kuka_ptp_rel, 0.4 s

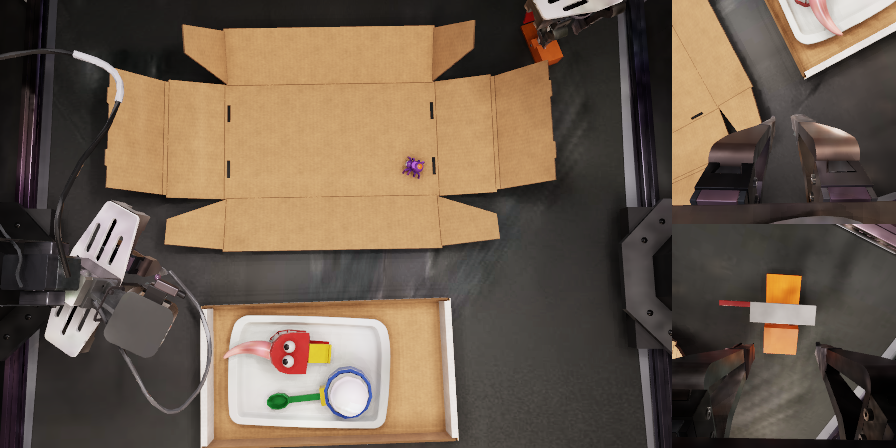R joints -61 12 20 0 59 7, 322 -296 57, -3 -1 -100, 38 -92 0, 45. L joints -1 -25 52 1 46 24, -2 212 114, -1 -28 -96, -89 44 -12, 12. Camera -10 5 717, 12 0 -99, 0 -100 0

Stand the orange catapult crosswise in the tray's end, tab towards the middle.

R: GRIP(45.0)
L: PTP_REL {A1 10.93, A2 -8.67, A3 5.94, A4 -3.86, A5 -0.28, A6 2.76}
L: GRIP(10.5)
